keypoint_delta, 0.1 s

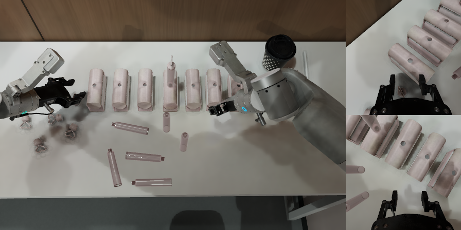R 140 758 381, -22 90 37, 87 1 50, 43. L -254 778 437, 51 65 56, 69 8 -72, 43. Camera 872, 1 91 42, 100 -2 0

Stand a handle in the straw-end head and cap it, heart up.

R492493490500501493487500497 L485513496504495500504497500
